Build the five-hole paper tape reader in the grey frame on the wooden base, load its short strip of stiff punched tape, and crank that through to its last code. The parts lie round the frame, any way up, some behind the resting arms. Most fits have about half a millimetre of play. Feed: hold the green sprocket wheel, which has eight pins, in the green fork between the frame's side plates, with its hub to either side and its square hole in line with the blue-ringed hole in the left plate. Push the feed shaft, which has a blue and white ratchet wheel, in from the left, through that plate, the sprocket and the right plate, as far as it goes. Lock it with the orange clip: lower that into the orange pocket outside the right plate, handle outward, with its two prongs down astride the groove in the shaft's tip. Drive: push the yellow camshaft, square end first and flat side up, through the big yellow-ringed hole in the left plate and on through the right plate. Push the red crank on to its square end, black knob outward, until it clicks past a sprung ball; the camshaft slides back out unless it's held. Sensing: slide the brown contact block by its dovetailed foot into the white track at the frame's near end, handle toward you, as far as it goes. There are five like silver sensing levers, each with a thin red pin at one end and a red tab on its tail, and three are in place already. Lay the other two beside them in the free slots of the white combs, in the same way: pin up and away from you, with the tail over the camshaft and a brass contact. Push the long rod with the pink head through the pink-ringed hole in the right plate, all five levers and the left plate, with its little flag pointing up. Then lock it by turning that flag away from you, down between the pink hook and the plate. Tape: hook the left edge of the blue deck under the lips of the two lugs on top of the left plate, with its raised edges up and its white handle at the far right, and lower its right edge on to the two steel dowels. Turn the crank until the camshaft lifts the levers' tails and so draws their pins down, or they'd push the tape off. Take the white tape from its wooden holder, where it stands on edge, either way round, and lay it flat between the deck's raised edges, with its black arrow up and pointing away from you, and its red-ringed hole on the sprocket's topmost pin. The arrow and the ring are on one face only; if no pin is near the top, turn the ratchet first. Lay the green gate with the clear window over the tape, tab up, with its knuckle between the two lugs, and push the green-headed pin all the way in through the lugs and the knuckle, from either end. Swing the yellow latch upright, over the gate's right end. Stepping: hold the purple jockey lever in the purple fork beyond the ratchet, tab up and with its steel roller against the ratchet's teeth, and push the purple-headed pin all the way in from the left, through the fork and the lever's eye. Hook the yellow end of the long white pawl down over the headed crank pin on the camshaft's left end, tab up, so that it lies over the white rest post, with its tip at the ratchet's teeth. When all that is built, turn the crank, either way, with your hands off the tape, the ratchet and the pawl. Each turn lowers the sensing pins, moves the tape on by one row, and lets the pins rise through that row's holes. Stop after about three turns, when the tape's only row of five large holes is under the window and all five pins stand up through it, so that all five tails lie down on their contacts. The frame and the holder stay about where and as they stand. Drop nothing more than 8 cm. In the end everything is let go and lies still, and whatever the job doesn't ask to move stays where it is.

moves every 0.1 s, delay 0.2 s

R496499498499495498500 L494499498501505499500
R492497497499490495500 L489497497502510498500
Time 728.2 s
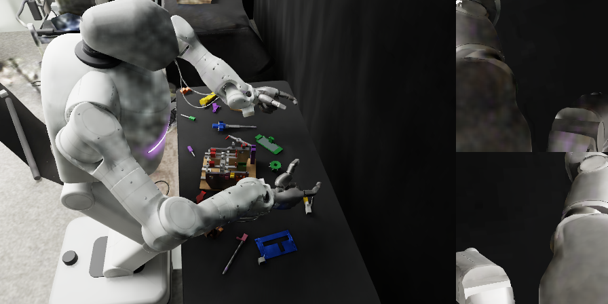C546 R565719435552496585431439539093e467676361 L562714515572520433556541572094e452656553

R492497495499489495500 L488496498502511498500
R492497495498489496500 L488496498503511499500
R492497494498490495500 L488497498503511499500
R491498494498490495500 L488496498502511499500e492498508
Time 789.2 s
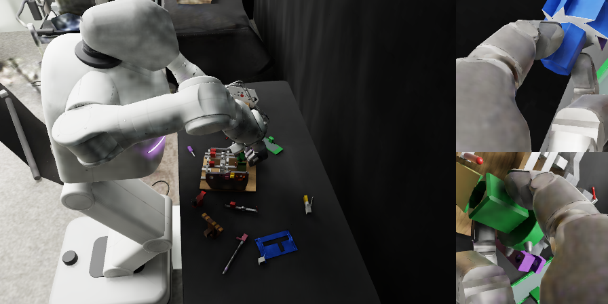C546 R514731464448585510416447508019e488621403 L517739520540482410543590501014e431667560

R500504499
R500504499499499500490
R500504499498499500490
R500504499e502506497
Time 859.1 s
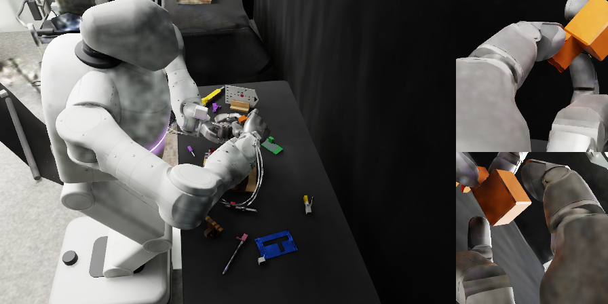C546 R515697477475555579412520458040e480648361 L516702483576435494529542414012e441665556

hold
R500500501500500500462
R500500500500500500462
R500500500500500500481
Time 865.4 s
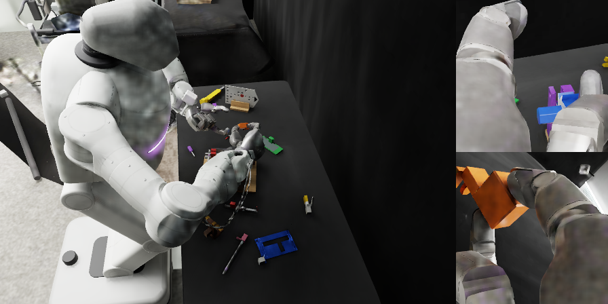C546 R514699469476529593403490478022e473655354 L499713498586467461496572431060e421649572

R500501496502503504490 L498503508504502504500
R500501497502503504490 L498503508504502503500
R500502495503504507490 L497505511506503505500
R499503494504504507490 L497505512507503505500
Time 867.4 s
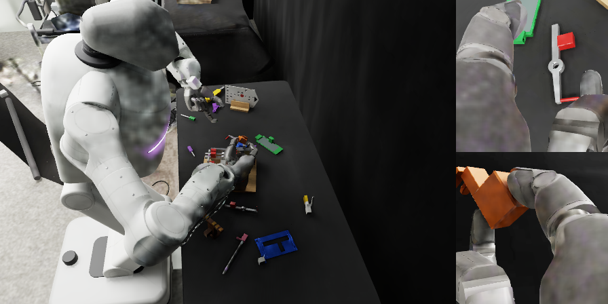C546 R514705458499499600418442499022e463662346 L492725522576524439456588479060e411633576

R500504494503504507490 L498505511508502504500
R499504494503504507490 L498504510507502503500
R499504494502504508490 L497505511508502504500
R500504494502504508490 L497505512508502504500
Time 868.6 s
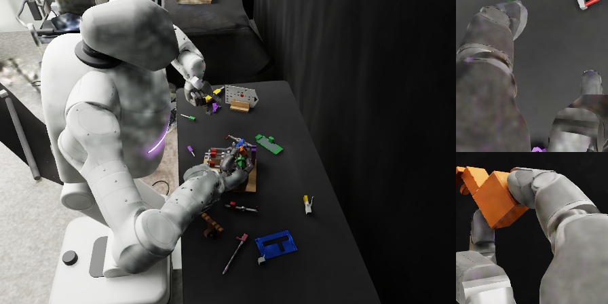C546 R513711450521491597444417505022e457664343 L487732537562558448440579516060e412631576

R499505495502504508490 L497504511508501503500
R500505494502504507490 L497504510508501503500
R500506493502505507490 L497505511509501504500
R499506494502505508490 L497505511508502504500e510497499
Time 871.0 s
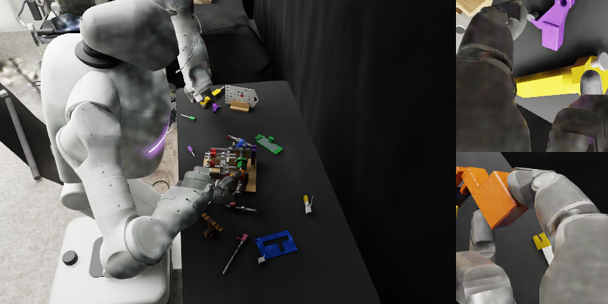C546 R512728439555500583501400499022e452666340 L479744564538593502424530558060e455620558

R499504501500501501490 L498502504503499501500e519498481
R499502501 L498502503503500501500e522497477
L502501503504500501500
L500502504504499501500
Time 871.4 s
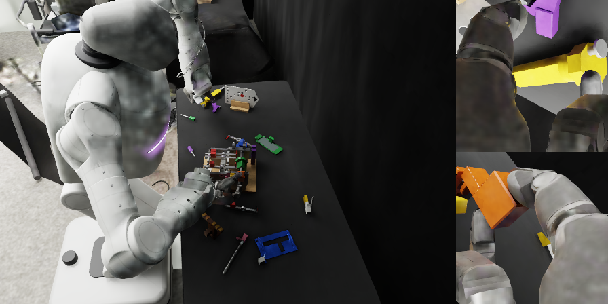C546 R512729439556500583502400498022e452667341 L478745566536593507423525559060e460621553

L498502503503499501500e514501483
L498501503502500501500e517499479
L501501502502500501500
L500501502502499501500
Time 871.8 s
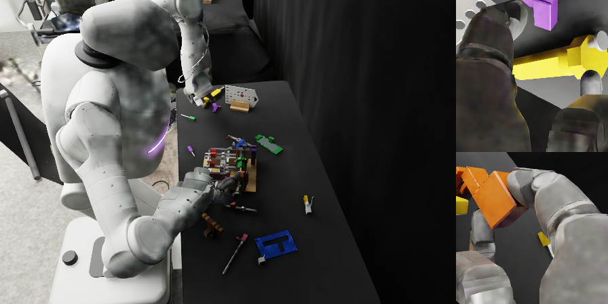C546 R512729439556500583502400498022e452667341 L477746568535593512423521560060e465622547

L499501502503499501500e512502481
L498501503503499501500e515502476
L500502502502500501500
L499502503502500501500
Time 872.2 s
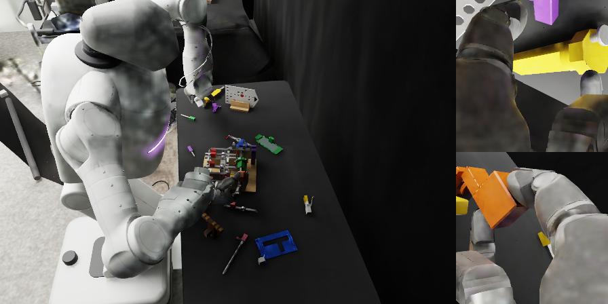C546 R512729439556500583502400498022e452667341 L477746569533593516422518560060e469622541

L498501502503500501500e511504479
L499501503503499501500e513505473
hold
hold
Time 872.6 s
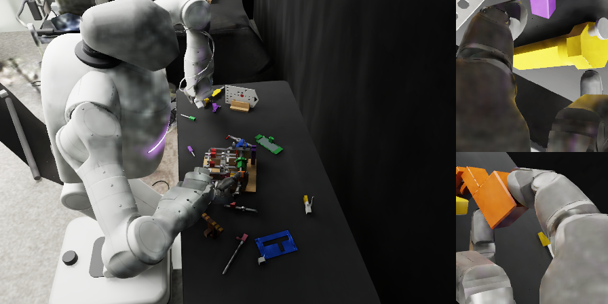C546 R512729439556500583502400498022e452667341 L477747570532593519421514560060e472624534

Le503501494
Le503501494
hold
hold
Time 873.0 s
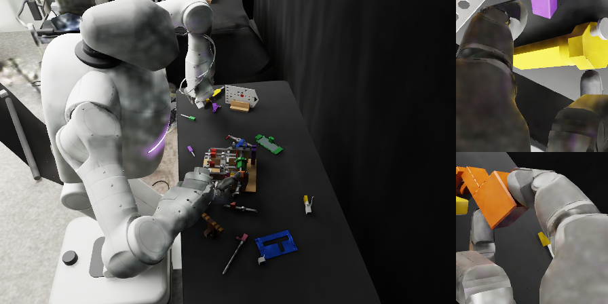C546 R512729439556500583502400498022e452667341 L477747570532593520421514560060e473624531

hold
R500501499501501501490
R500503499
R500503499
hold
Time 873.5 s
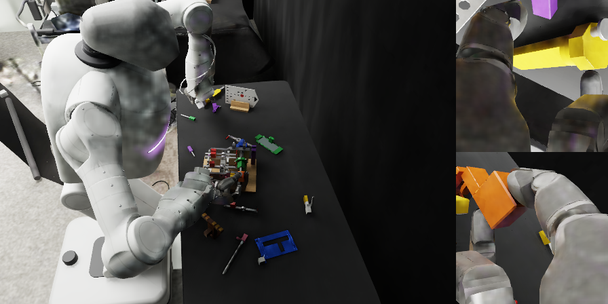C546 R512730439557500582503400498022e452667341 L477747570532593520421514560060e474624531

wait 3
R500500501
hold
R500500502
hold
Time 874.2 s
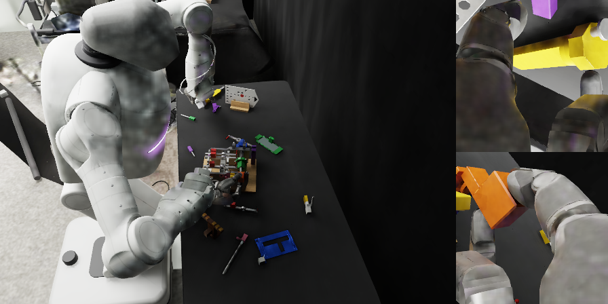C546 R512730439557499582503400497022e452668341 L477747570532593520421514560060e474624531

R500500501
R500500502
hold
R500500501
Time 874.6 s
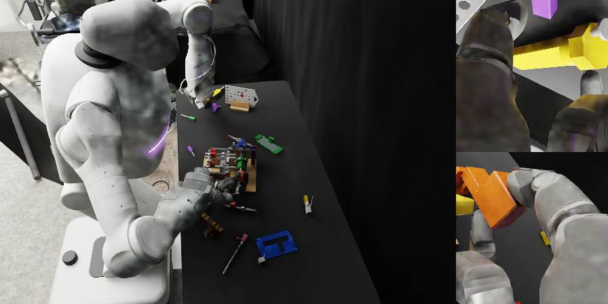C546 R512730440557499582502400498022e452668342 L477747570532593520421514560060e474624531

R500500500
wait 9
R500501500
R500502499
R500503500
R500504500
R500503500
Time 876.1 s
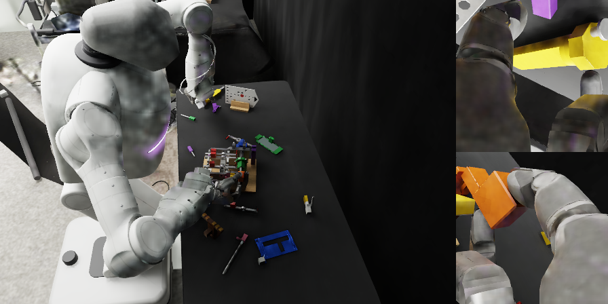C546 R512731440557499582503400497022e452668342 L477747570532593520421514560060e474624531

R500503500
R500500500
R500500500
hold
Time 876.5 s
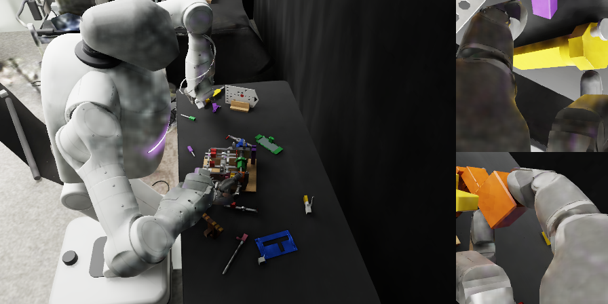C546 R512731440557499582502400497022e453668342 L477747570532593520421514560060e474624531

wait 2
R500501500
R500502500
R500500500
R500500500
hold
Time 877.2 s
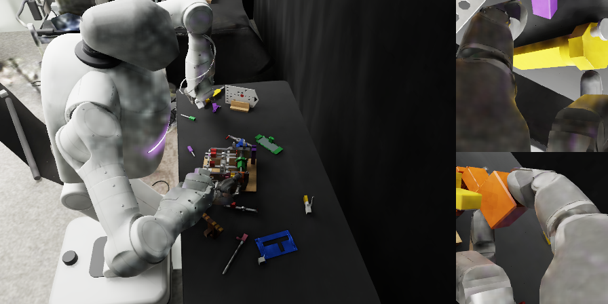C546 R512731440557499582503400497022e453669342 L477747570532593520421514560060e474624531

hold
R500501500
R500502500
R500502500
R500500500
hold
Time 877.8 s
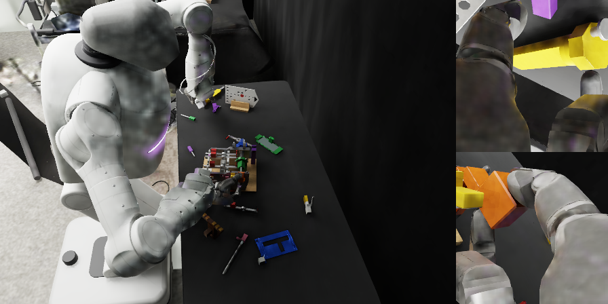C546 R512732440557499582503400497022e453669342 L477747570532593520421514560060e474624531

hold
hold
R500500500501499501490
R499500500502497502490
R499499500502498502490
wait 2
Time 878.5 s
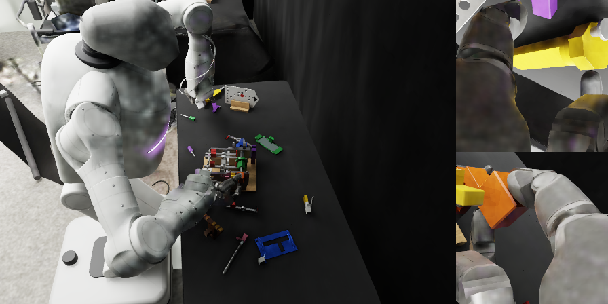C546 R512732440555499583505400496022e453668342 L477747570532593520421514560060e474624531

hold
R500501500
R500502500
R500502500
R500502500
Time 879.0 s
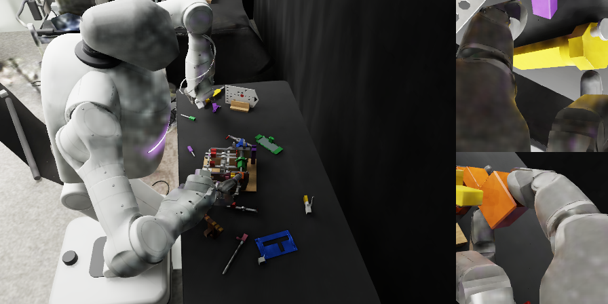C546 R512732440555499583505400495022e453668342 L477747570532593520421514560060e474624531

R500502500
R499502500
R499502500
R500503500
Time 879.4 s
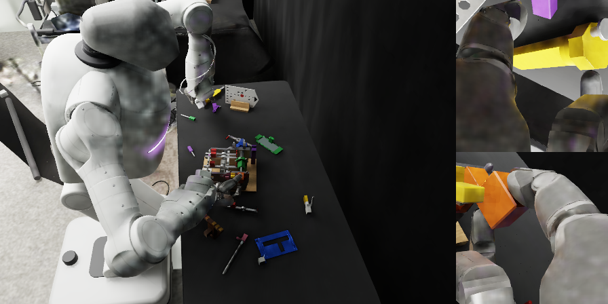C546 R512733440555499583505400495022e453668342 L477747570532593520421514560060e474624531

R500503500
R500503500
R500503500
R499503500
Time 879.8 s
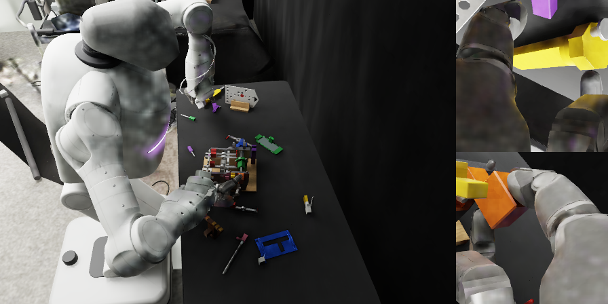C546 R512734440555499583505400495022e453669342 L477747570532593520421514560060e474624531

R499503500
R500503500
R500503500
R500500500
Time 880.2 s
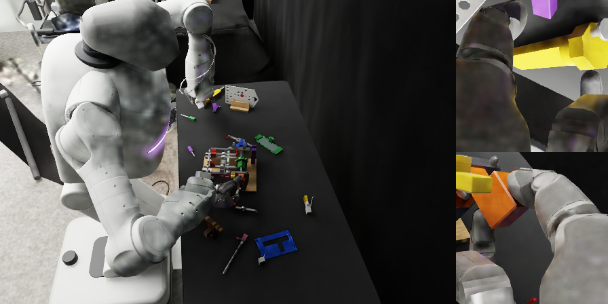C546 R512734440555498583505400495022e453669343 L477747570532593520421514560060e474624531

hold
hold
hold
hold
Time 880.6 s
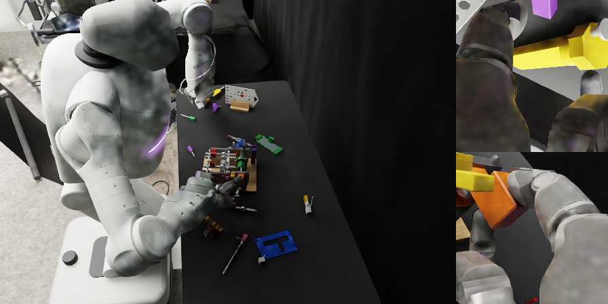C546 R512735440555499583505400495022e453669343 L477747570532593520421514560060e474624531

R500501500
R501501500
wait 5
R500501500
R500502500
hold
R500500500
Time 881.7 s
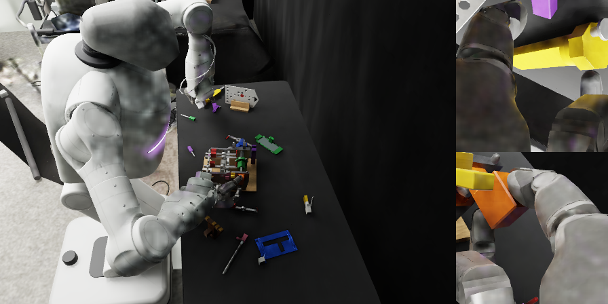C546 R513735440555499584505400495022e453669343 L477747570532593520421514560060e474624531

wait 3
R500500500500500500516
R500500500500500500516
R500500500500500500513
hold
